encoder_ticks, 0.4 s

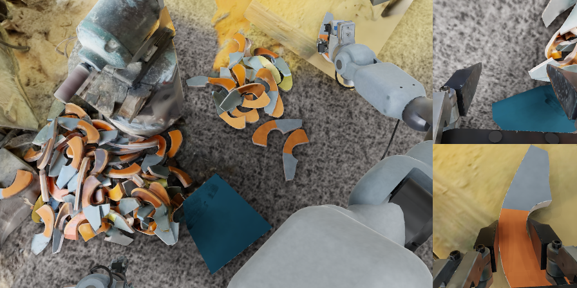R joints -68 38 17 57 77 -13 14, 396 -715 88, 50 -40 -77, -63 -78 -1, 30. L joints 43 -28 28 -119 -143 -14 -65, 288 202 194, 10 -12 -99, 77 -61 15, 65. Camera 118 53 1448, 20 -20 -96, -71 -70 0
1275,2478,2240,2701,2924,1896,2202,30,2542,1733,2370,694,419,1887,1312,65

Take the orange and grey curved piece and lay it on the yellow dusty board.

1282,2484,2236,2688,2918,1902,2197,0,2541,1734,2370,694,419,1887,1312,65
